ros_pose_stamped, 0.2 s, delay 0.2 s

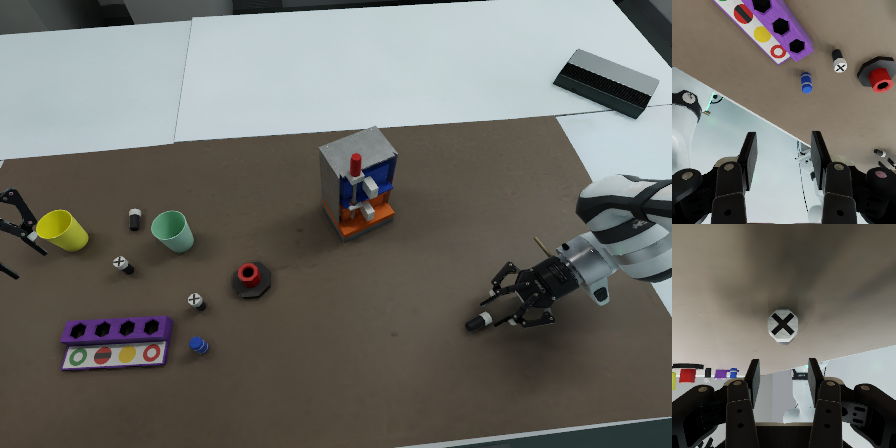R 348 -346 54, -27 81 -53, -95 -31 0, 44. L 437 442 294, -33 -39 -86, 76 -65 0, 44. Camera 145 -5 810, 51 -5 -86, -10 -99 0
right_pose: {position: {x: 0.3478, y: -0.3460, z: 0.0537}, orientation: {x: -0.707, y: 0.514, z: 0.394, w: 0.284}}
right_gripper: {position: 0.0436}
left_pose: {position: {x: 0.4367, y: 0.4422, z: 0.2940}, orientation: {x: 0.877, y: 0.401, z: -0.240, w: 0.112}}
left_gripper: {position: 0.0437}

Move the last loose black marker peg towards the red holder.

right_pose: {position: {x: 0.3488, y: -0.3465, z: 0.0376}, orientation: {x: -0.707, y: 0.514, z: 0.394, w: 0.284}}
right_gripper: {position: 0.0437}
left_pose: {position: {x: 0.4378, y: 0.4423, z: 0.2931}, orientation: {x: 0.877, y: 0.403, z: -0.238, w: 0.110}}
left_gripper: {position: 0.0434}
